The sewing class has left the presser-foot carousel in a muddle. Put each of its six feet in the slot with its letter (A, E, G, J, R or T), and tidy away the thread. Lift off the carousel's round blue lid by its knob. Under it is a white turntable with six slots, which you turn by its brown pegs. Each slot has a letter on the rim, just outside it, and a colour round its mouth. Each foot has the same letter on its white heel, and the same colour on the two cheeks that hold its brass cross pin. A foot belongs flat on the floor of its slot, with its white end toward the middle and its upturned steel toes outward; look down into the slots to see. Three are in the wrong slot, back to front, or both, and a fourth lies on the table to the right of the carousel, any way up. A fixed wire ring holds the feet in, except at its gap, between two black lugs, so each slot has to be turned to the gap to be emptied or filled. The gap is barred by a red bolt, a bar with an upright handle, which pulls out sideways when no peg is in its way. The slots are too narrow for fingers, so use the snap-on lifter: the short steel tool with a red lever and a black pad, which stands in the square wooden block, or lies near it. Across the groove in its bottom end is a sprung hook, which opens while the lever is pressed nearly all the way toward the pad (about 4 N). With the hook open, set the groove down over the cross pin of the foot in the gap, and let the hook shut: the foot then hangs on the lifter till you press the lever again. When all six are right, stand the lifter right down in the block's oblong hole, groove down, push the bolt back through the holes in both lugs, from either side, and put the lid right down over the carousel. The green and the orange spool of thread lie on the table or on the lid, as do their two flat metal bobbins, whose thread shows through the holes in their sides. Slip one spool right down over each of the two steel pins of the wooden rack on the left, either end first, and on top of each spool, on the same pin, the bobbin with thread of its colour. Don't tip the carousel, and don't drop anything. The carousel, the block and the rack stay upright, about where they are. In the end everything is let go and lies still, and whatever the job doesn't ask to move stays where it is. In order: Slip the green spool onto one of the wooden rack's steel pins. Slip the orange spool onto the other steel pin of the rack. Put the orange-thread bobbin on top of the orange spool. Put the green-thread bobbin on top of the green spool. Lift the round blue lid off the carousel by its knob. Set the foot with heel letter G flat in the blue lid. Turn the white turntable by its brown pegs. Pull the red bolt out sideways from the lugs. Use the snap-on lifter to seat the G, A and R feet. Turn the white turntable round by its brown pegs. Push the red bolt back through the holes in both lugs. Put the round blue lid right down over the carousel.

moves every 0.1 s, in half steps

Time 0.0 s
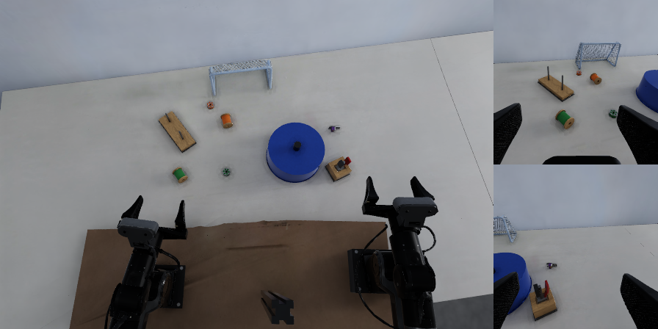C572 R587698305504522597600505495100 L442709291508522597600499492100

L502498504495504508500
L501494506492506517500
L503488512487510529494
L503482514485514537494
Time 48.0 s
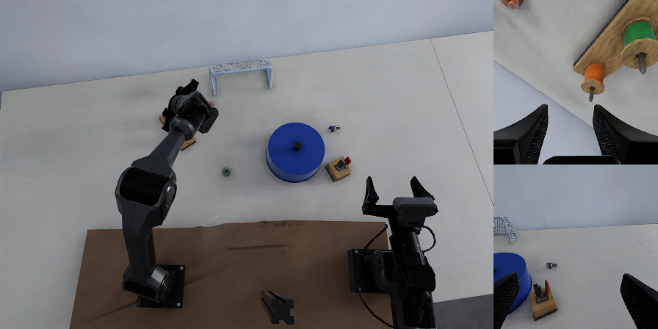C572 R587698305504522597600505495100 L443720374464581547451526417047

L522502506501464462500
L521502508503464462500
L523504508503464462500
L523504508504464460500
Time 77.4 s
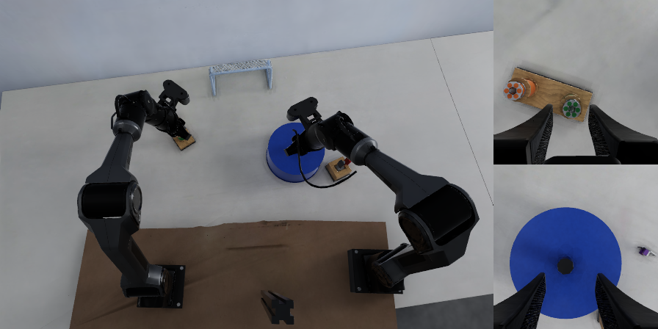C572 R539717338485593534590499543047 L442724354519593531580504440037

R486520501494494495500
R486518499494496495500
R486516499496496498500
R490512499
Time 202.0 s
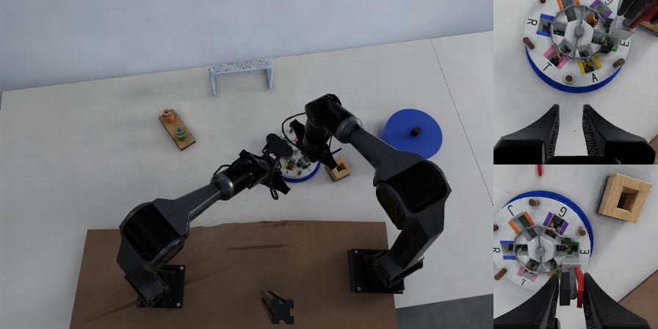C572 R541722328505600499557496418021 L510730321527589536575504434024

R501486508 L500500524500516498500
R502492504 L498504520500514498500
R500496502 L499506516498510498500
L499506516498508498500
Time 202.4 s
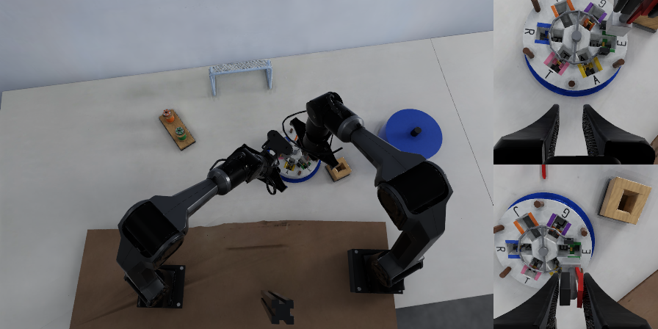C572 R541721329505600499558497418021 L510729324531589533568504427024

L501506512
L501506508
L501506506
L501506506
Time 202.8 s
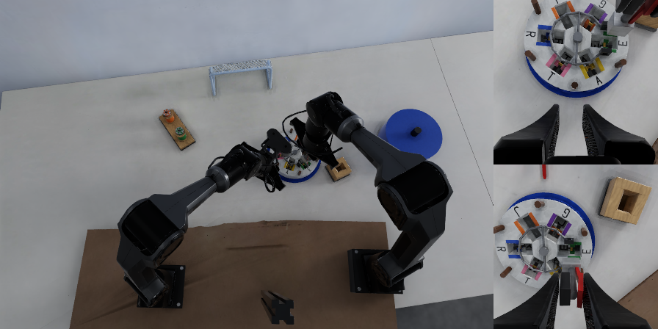C572 R541720329505600499558497418021 L509729324532589533567504426024

L501506506
L501506506
L502504504
L502502504
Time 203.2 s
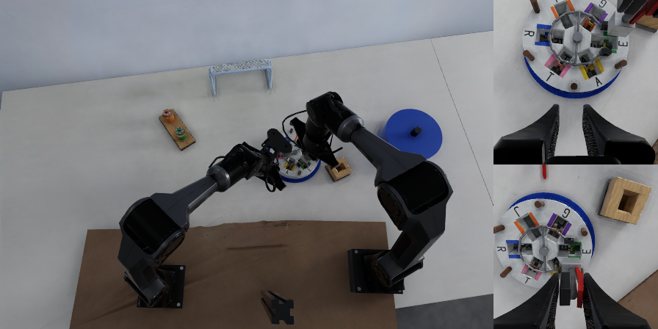C572 R541720329505600499558497418021 L510730325532589532567503426024

hold
hold
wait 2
R510478503
R517456508
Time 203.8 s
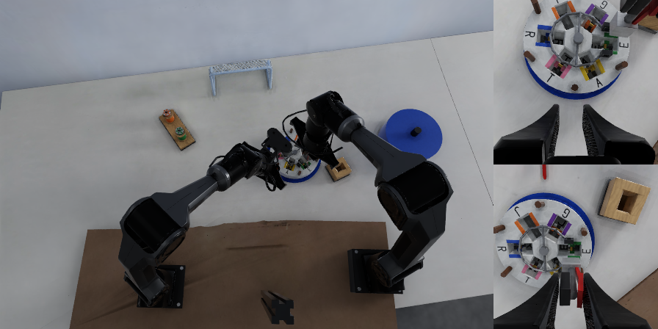C572 R541719329505600499558497418021 L510730325532589532568502426024

R545460518 L519498510
R568476526 L536498519
R555494519 L529500515
R529498509 L521528508
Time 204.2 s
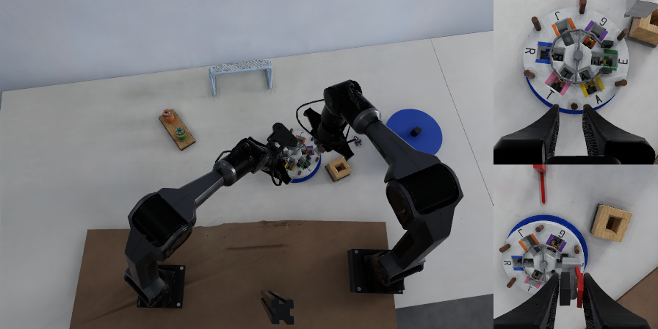C572 R549715333505600500557497418021 L514730329533588533568502427024

R510500501 L516554503
L508548505498502504500
L501524508
L488504525502516500500
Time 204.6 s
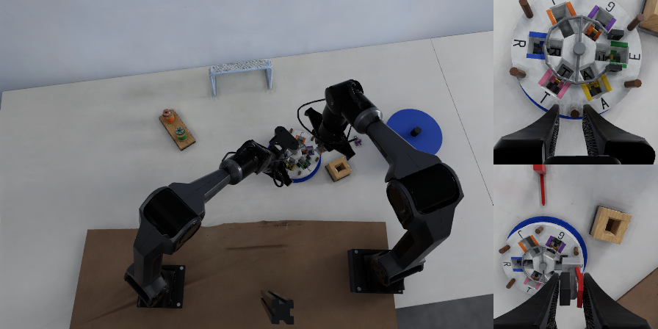C572 R550715333505600500558497418021 L515737330532590531567502426024

L476496546502528500500
L475496552502536500500
L478498548500540502500
L488498543500542502500
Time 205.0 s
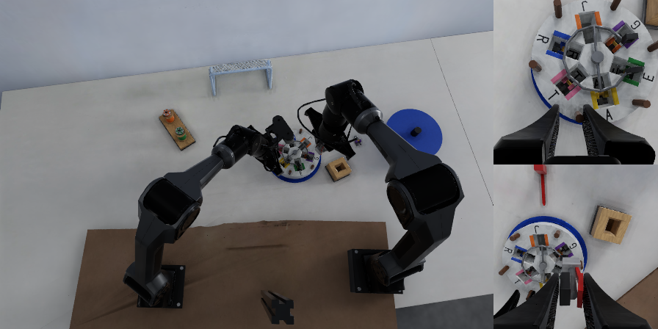C572 R550715333505600500558497418021 L512737339538589525552502414024

L493498539500544502500
L499498538500544502500
L503498536500544502500
L505498533500538502500
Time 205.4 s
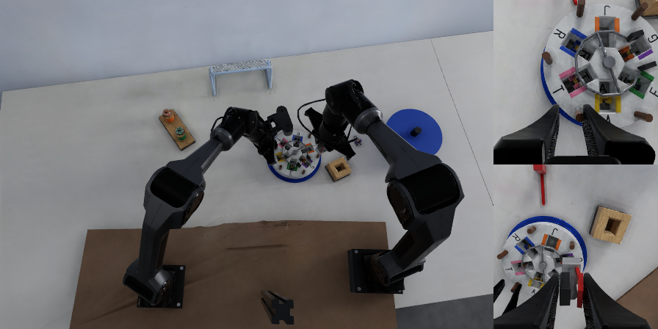C572 R550715333505600500558497418021 L513736348543589516530503405024

L506498529498532502500
L503498514498520500500
L498500504498510500500
L479480490
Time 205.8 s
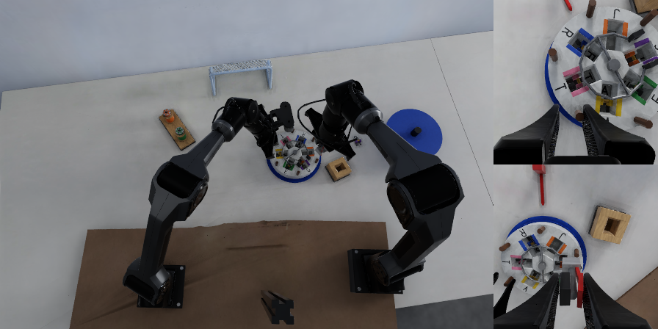C572 R550715333505600500558497418021 L514736351545589511519503402024

L463458483
R470506493 L446460473
R449510489502500498490 L445466469
R435514486 L453482466
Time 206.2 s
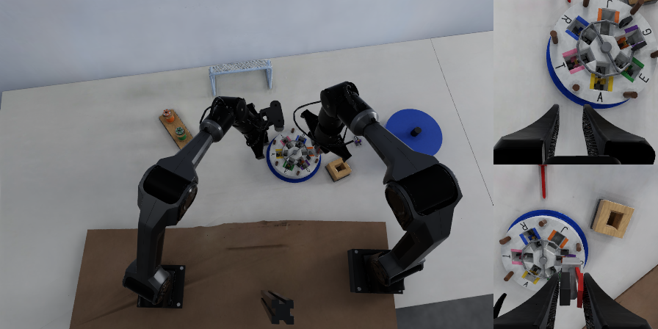C572 R546715331505600499558497419021 L506731349544589511519503402024

R443514491 L466490471
R466524503 L481492482
R483530511 L493490489
R491532513506502499490 L499492492
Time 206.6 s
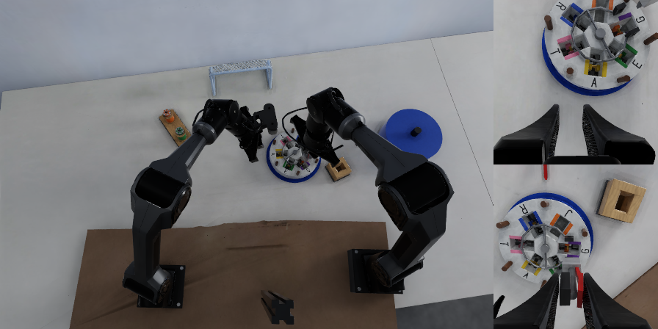C572 R540718329505600499558496418021 L503731347544589510519502402024

R495534510 L499492494
R497532508 L499492494
R497524506 L499492494
R495522506 L501494494
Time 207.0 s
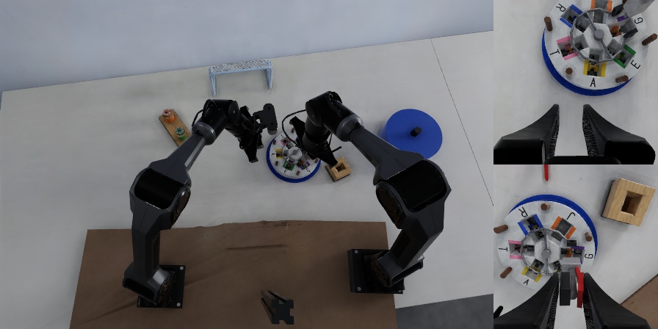C572 R540721330505600500557497418021 L503730347545589511519502402024

R495524506 L500498496
R497526506
R497522506
R497516506
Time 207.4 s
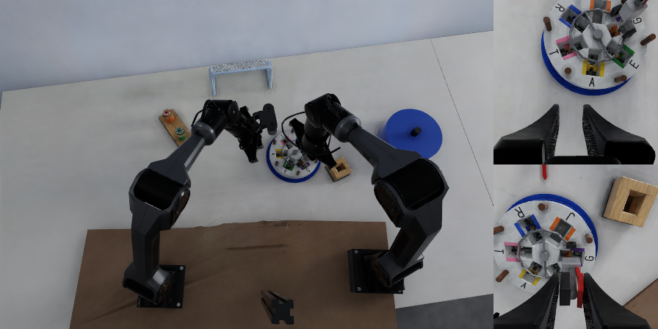C572 R540724330505600500557497418021 L503730346545589511519502402024

R497512506
R498510504
R498510504
R498508504
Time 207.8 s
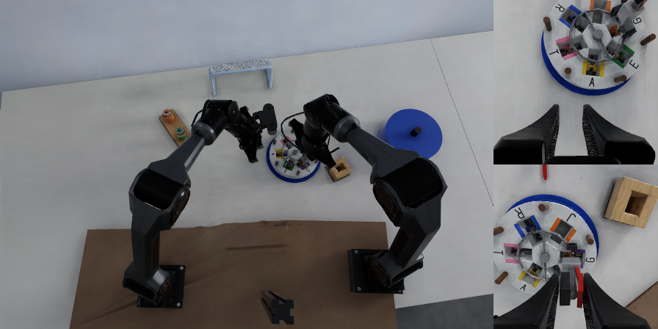C572 R540725330506600500557497418021 L503730346545589511519502402024

R498506502
hold
hold
hold
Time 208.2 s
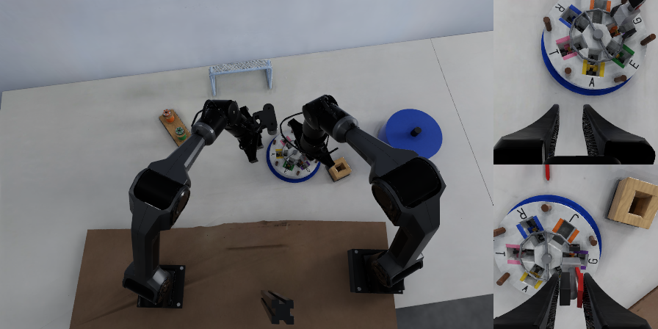C572 R540725331506600501557498418021 L503730346545589511519502402024

hold
R498496496498508500490
R499494494496516502490
R499500494496514502490
R498506496496508502490
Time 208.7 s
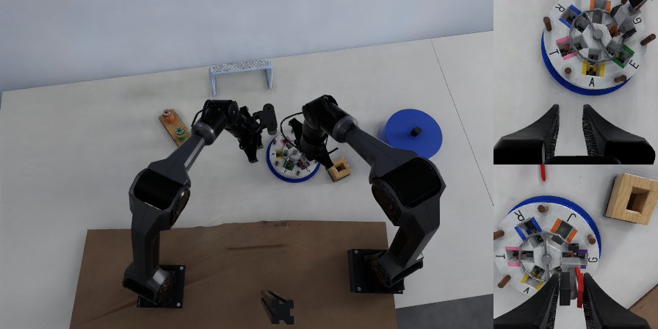C572 R540725331506600501553497415021 L503730346545589511519502402024

R496506496
R496510496
R496514498
R496512498
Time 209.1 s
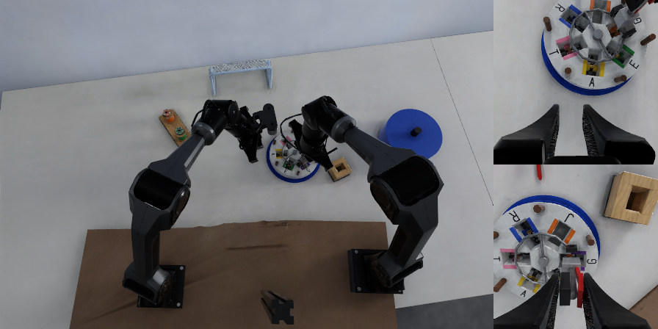C572 R540727330506600500553496415021 L503730346545589511519502402024

R496506500
R496502500
hold
hold
R496500498
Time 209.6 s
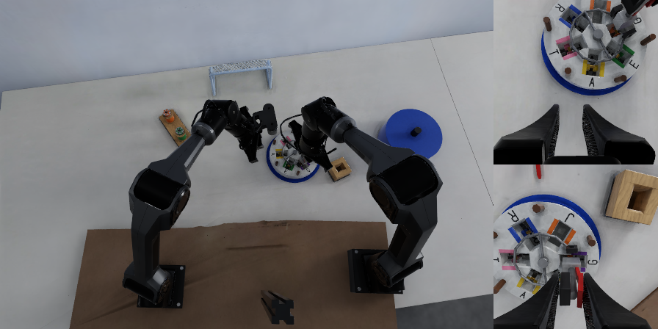C572 R540728330506600499552496415021 L503730346545589511519502402024

hold
hold
hold
hold
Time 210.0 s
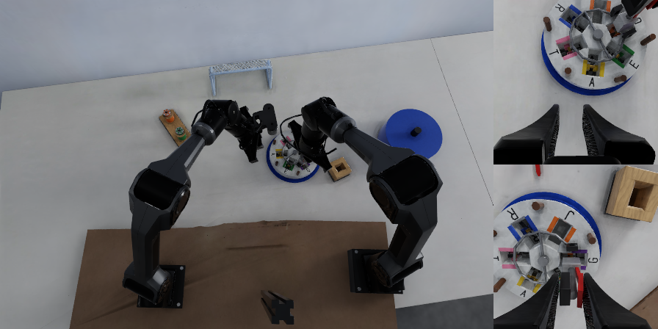C572 R539728330505600499552496415021 L503730346545589511519502402024

hold
R500502500
R500504502
R500508502
R502510502
R502512500
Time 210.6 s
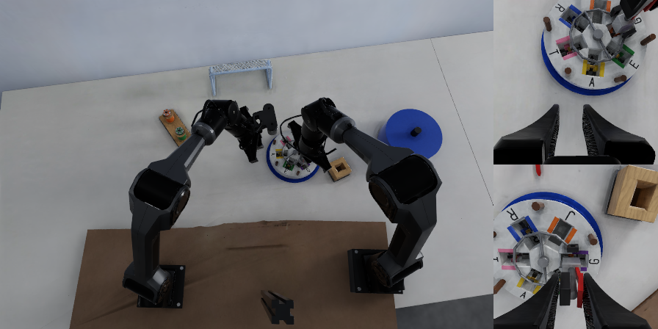C572 R539729330505600499552497415021 L503730346545589511519502402024

R502514500
R502514500502500502490
R502514502
R502508502
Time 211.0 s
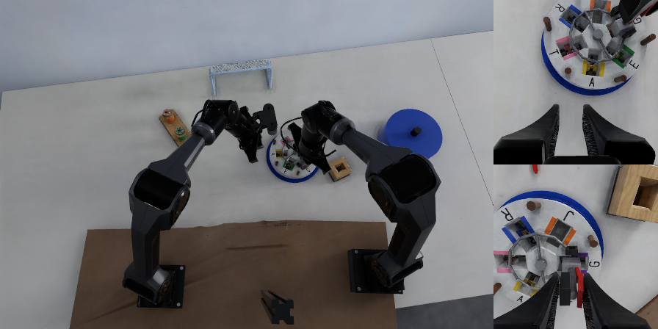C572 R539731330504600500552497414021 L503730346545589511519502402024

R502504504
hold
hold
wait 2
R502500500498500500514
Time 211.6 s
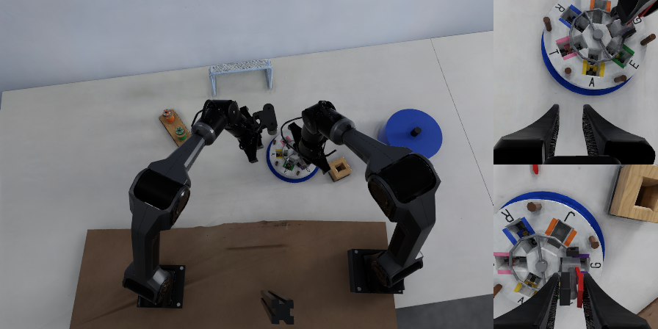C572 R539731330504600500551498414023 L503730346545589511519502402024

R502500500500500500505
hold
R500498500500500500495
hold
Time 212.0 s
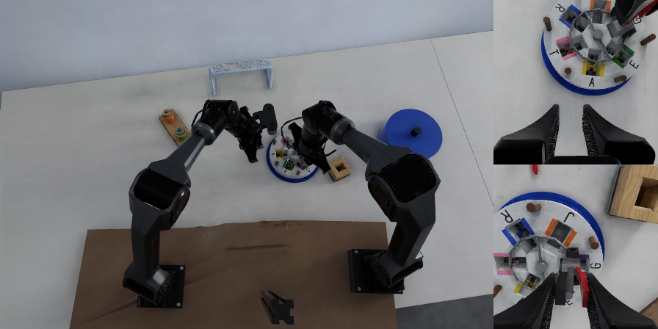C572 R539731330504600500551498414027 L503730346545589511519502402024

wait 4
R500486500 L503500490500492502500
R500472500 L508500481500482500500
R500446500 L513500469500470500500
R500426502 L515500465502464500500
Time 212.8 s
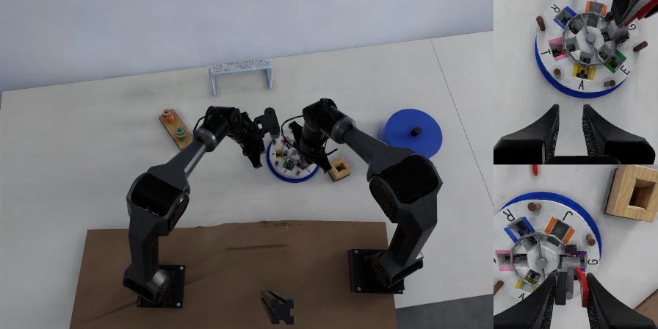C572 R539728330504600499551497414027 L505730341544589513529500404024

R498436502 L510500479502472500500
R504456504500490498500 L510500479504470500500
R508472505500484498500 L510500477504468502500
R508480505500484498500 L508500481504474502500
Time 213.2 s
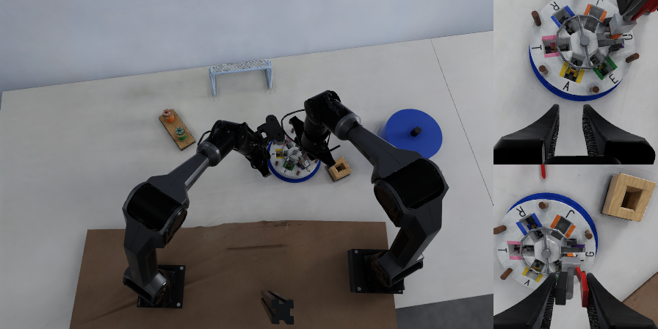C572 R540722330505600498555496417027 L507730335540589520544501410024

R506486505502490498500 L510500483504476500500
R501488506 L507500485504476500500
R501488506 L507500487504476500500
R501488506 L505498488504480500500
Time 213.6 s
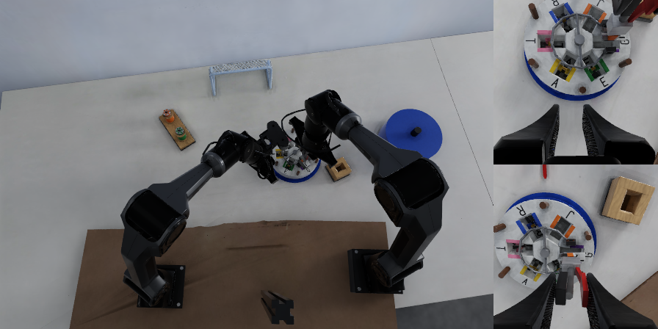C572 R540721330505600498557495418027 L508730330537590525555501416024

R499488506 L505498492504482500500
R500490504 L505498492504484500500
R500494502 L505498494504484500500
L504498496504488500500
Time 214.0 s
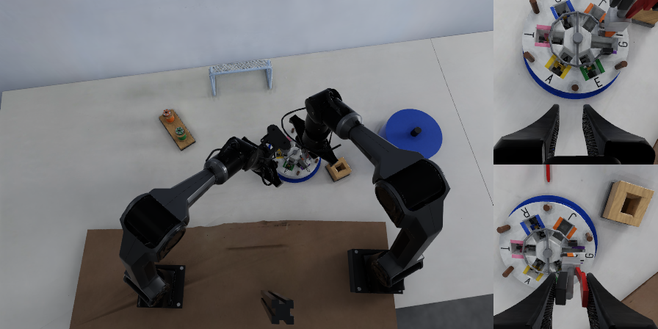C572 R540720331505600499558496418027 L509730327534590528562501422024

L504498498504490500500
L502498502506494501500
L500498504506496501500
L499500508
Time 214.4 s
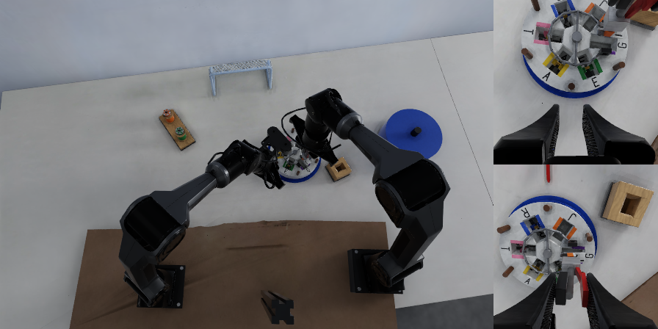C572 R540720331505600499558496418027 L509730325533590529565501424024

L499498508
L499498508
L499498508
L499498506
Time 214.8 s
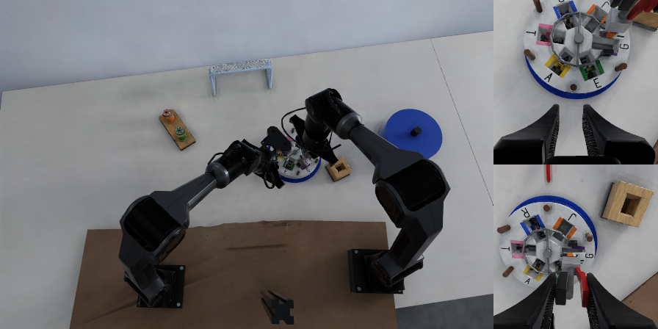C572 R540720331505600499558496418027 L509730326532589531565502424024

hold
hold
hold
hold
R510478505 L517502510
